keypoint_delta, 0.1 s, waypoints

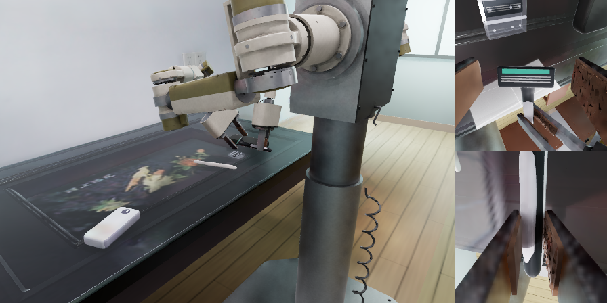R 126 437 1158, -15 97 -21, 59 26 76, 14. L 41 425 1209, 58 80 14, 53 -50 69, 69. Camera 504, 0 36 93, 100 1 0

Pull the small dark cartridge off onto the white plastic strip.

R501499499507504511490497489 L500499500479521472521481527
